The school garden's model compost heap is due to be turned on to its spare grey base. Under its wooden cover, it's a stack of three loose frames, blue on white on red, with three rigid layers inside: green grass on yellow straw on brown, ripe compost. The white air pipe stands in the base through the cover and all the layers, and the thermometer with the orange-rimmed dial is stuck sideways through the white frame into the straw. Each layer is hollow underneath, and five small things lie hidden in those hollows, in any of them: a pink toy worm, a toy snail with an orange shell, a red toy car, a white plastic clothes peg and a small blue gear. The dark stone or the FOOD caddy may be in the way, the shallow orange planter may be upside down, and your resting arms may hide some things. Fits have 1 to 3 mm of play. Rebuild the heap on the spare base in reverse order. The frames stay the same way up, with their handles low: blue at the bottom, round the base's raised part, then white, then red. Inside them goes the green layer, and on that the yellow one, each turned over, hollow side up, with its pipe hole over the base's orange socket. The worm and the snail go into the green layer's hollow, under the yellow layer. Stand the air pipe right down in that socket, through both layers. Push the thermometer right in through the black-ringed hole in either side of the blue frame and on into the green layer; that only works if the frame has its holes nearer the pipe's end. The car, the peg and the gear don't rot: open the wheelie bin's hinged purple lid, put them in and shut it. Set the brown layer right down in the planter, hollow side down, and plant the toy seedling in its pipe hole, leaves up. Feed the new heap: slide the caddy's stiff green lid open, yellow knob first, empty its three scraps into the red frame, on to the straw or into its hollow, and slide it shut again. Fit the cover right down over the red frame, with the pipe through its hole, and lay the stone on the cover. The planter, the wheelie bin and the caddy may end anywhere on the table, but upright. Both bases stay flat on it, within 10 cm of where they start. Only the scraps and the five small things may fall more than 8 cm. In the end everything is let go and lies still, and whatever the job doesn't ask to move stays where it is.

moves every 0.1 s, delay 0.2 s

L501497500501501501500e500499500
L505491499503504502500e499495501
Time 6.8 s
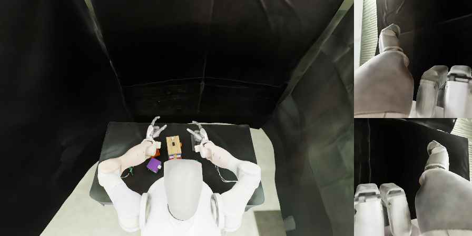C556 R522794424411491544464456418095e600760327 L475788430584488553453534582098e408754328

L509481498506508505500e498491503
L513474496509511508500e497486503
L516469494511514510500e496483504
L518467490512517513500e495479504
L518468486513519516500e495476503
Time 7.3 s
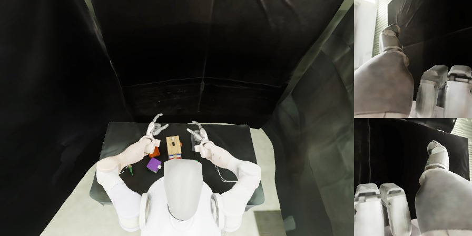C556 R522794424411491544464456418095e600760327 L481776428593492536466517592098e406748329

L516472483513520519500e494474502
L512477481513520522500e494472501
L507483480512519525500e494471499
L500489480511517527500e493471497
L492495482510516528500e493471495
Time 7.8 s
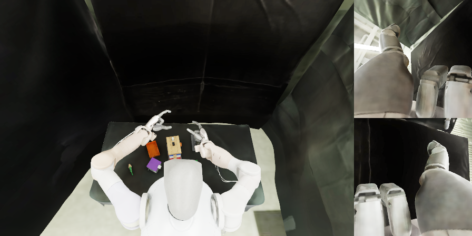C556 R522794424411491544464456418095e600760327 L490763417597524500503486599098e403734330

L484500485509513530500e494472493
L476502488508510530500e494473491
L469503492507508529500e494475490
L465503496506505529500e495478490
L462502499505502527500e495480490
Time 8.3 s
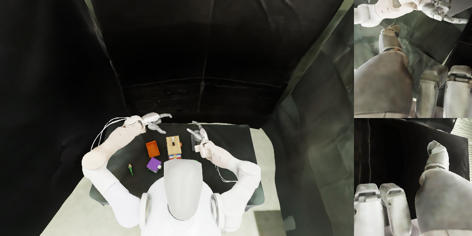C556 R522794424411491544464456418095e600760327 L480764409568573488537480591098e400720326

L462500501504501524500e496483490
L464498502504500520500e497486491
L470497502503499516500e497489492
L477497501502499512500e498493494
L487498501501499507500e498496496
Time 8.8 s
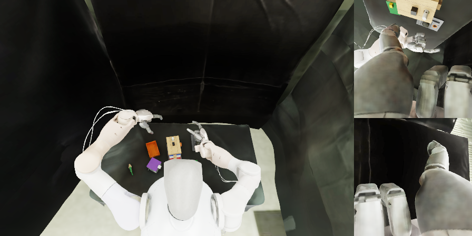C556 R522794424411491544464456418095e600760327 L461764410531595495545490589098e398711322

L494500501e499498498
hold
hold
hold
hold
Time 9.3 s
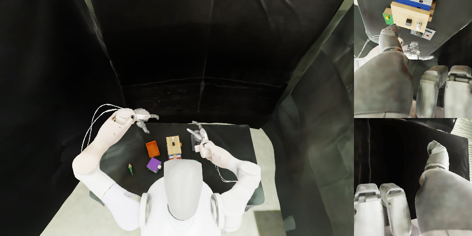C556 R522794424411491544464456418095e600759327 L458764410525597496545492589098e398710321

R499497500501499500500e500499500
R496490500504496498500e501496502
R493480499509493496500e501491504
R490472498512490494500e502487505
R488466495515486491500e503484506
R488464492517484489500e504481506
R488464489518482487500e504478506
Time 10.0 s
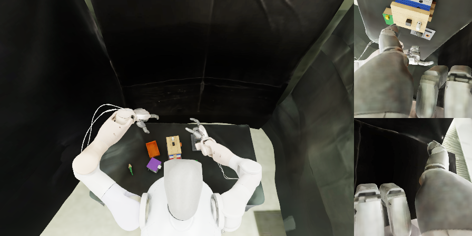C556 R517783422404495527475475406095e601754329 L458764410525597496545492589098e398710321

R489467486519481484500e504475506
R493471484520481481500e505473504
R498477483519481479500e505472503
R505484484517481476500e505471501
R512490487516483474500e506471499
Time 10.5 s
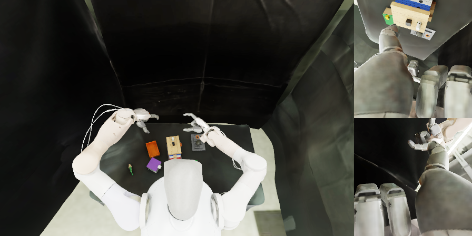C556 R512768413403525494509512401095e603741331 L458764410525597496545492589098e398710321

R519494490515486473500e506472497
R526496494513488472500e506473496
R531497498512491473500e505474495
R535497502510494474500e505476494
R537496504508496475500e504479493
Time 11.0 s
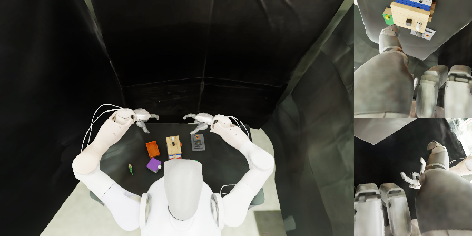C556 R523767408434573484544520412095e606727330 L458764410525597496545492589098e398710321

R537495506507498478500e504482493
R534494506506500482500e504485493
R529494505505501485500e503488494
R521495504503501489500e502491496
R512497502501500494500e501495498
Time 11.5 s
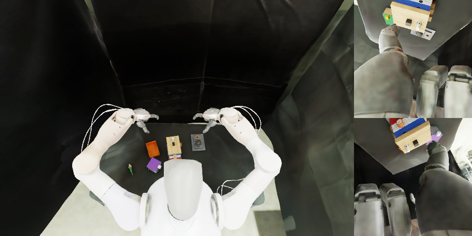C556 R543765410468594491553510416095e608718327 L458764410525597496545492589098e398710321

R505499501e500498499
hold
hold
hold
hold
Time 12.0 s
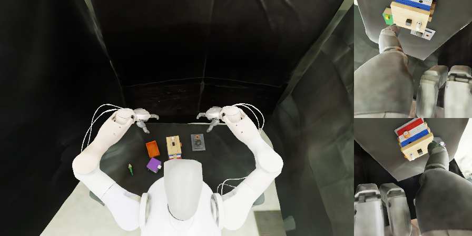C556 R546764410473596492553508416095e608716326 L458764410525597496545492589098e399712323

L507510501501501502500e502503504
L524534502502503508500e507513514
L545558502505505513500e514525525
L562568499508506513500e519535529
L568561494510506509500e520541526
L562545490510505504500e518539519
L543526491507503501500e512526511
